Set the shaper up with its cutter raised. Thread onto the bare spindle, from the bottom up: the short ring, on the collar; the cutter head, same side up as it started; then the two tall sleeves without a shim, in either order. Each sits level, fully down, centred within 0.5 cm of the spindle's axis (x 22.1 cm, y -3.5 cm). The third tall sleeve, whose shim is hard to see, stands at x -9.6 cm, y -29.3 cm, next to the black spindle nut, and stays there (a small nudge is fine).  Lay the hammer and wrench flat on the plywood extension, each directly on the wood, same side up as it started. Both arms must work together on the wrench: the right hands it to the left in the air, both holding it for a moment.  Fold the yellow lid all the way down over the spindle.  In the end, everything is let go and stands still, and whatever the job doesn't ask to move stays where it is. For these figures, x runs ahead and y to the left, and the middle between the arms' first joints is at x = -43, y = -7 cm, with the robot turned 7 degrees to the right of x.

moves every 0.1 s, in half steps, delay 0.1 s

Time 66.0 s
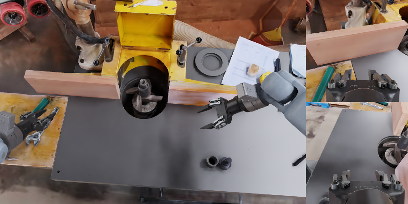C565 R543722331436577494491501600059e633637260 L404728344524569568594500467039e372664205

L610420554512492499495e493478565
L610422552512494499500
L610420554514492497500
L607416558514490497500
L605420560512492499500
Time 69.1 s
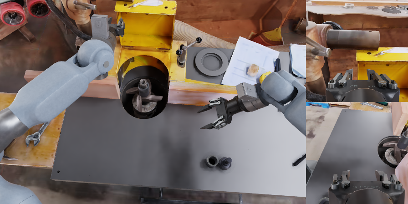C565 R543722331436577494491501600059e633637260 L468682418508547588600499491034e402643284

L494520549
L495522542
L495522538
L496514522
L495508508
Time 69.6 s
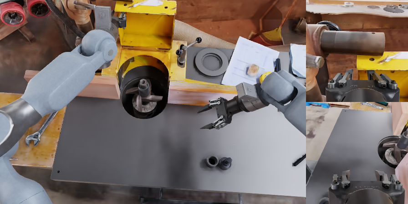C565 R543722331436577494491501600059e633637260 L468686428508547588600499491034e409644289

hold
hold
hold
L500502500500500500466
L500502500500500500466
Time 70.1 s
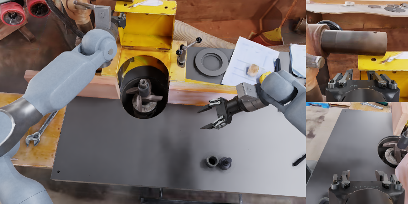C565 R543722331436577494491501600059e633637260 L467686429508547588600499492024e409644290

L500500500500500500476
L500500500500500500495
hold
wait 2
L497498490508500499496
L496494478516500499496
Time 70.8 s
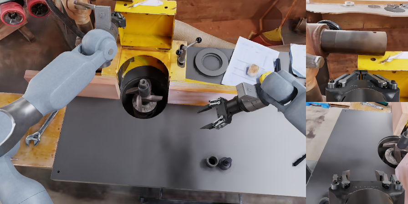C565 R543722331436577494491501600059e633637260 L468686429508546588600499491004e408645289

L495492458526500498496
L494492446534500497496
L494496442538500497496
L493500440538500497496
L493504440536500497496
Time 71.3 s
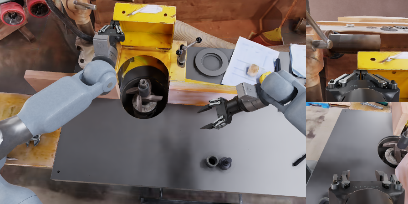C565 R543722331436577494491501600059e633637260 L467685417509516598600500491004e399652282

L494508442536500495496
L494512444536500495496
L494516444536500495496
L494520446536500497496
L492524448538498497496
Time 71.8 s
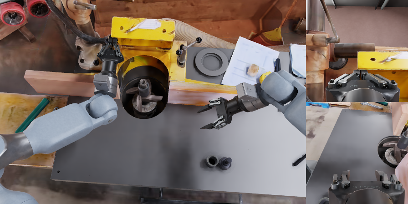C565 R543722331436577494491501600059e633637260 L466687405509485598600500491004e395660279

L492536452518498497508
L493548454496500498500
L494560452482500501500
L494568450476500502500
L496542470484500501500
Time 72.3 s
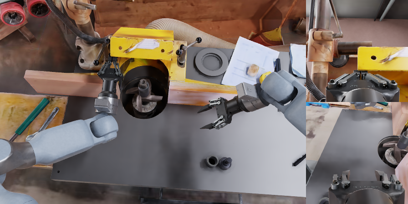C565 R543722331436577494491501600059e633637260 L465697393509480598600500491004e394666277

L496538472480500502514
L494542470472498500506
L498532472478500500500
L506528473480504500507
L506538471474508502508
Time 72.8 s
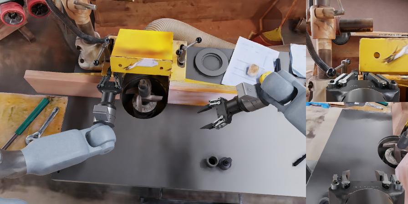C565 R543722331436577494491501600059e633637260 L463711386509502600600500491012e389664272

L506524477482508501507
L508518479488508499500
L511522481488510499500e489480487
L507516485490508501500e493480492
L507506487496508500500
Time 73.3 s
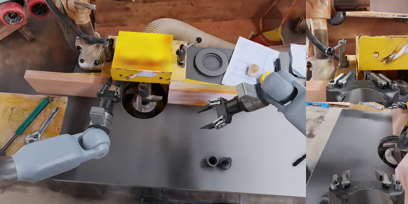C565 R543722331436577494491501600059e633637260 L464723379515521597599500484019e386662267

L507502489498510498500
L505504490498508498500
L501500492498504500500
L503494492500504500500
L503494492500506498500
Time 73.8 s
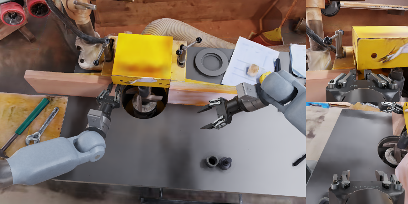C565 R543722331436577494491501600059e633637260 L464728375521526594598500478019e384660265

L504490496
L502490496502502498500e498488496
L501492492502502500500e498488496
L501494492
L499494490500504498500
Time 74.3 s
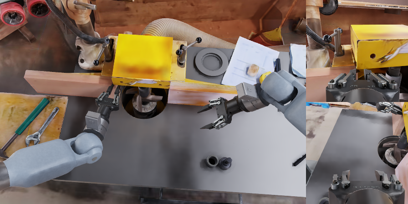C565 R543722331436577494491501600059e633637260 L464729373523527594597500476020e383659263

L499496490
L500496496
L500494500
L500490504
L500490504
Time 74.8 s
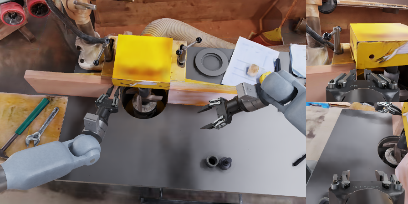C565 R543722331436577494491501600059e633637260 L464730371525527593597499474020e382659261

L500490504
L500490504
L500490504
L500490504
L500490504
L500490504
L500490504
L500492504
L500492504
L500492502
L500492502
L500492502
L500494502
L500494502
L500496502
L500496502
L500496502
L500496502
L500496502
L500496502
L500496502
L500496502
L497496486
L492496469
L485490441500500500517
L482502419494500502517
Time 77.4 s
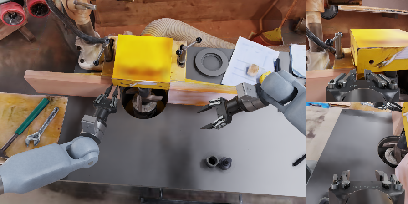C565 R543722331436577494491501600059e633637260 L463724369525523594597499474022e380659257

L485520407490502503528
L489518411490502501519
L492522426488502501520
L497526440488502503511
L501532462490502503507
